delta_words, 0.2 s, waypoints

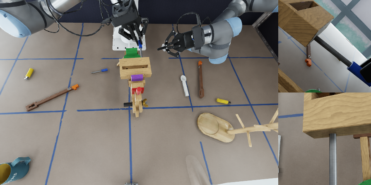R 20 391 435, 39 91 -14, -92 38 -7, 15. L 122 424 432, -92 38 -6, -31 -65 69, 0. Camera 703, 4 91 41, 100 -5 0

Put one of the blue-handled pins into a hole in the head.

R right 1 near 3 tipaway 0 close 15 L right 0 close 1
